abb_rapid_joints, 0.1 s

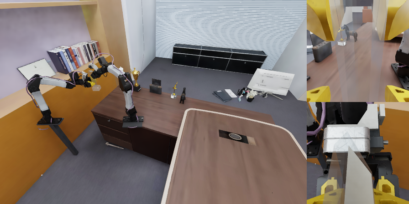R joints 44 90 96 -40 -38 -22, 235 -29 358, 4 90 -43, 100 -4 0, 20. L joints -48 97 63 34 44 0, 236 -35 291, -4 -100 -1, -100 4 0, 48. Camera -829 -583 908, 77 -1 -64, -2 -100 -1
T_ROB_R: MoveAbsJ [44.4,89.9,96.5,-39.7,-38.2,-22.1], vmax, fine, tool0;
T_ROB_R: g_MoveTo 19.7;
T_ROB_L: MoveAbsJ [-48.0,97.0,62.7,33.9,43.9,0.2], vmax, fine, tool0;
T_ROB_L: g_MoveTo 47.9;

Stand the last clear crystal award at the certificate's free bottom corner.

T_ROB_R: g_MoveTo 13.2;
T_ROB_L: MoveAbsJ [-48.4,97.0,62.8,33.9,43.6,0.2], vmax, fine, tool0;
T_ROB_L: g_MoveTo 35.4;
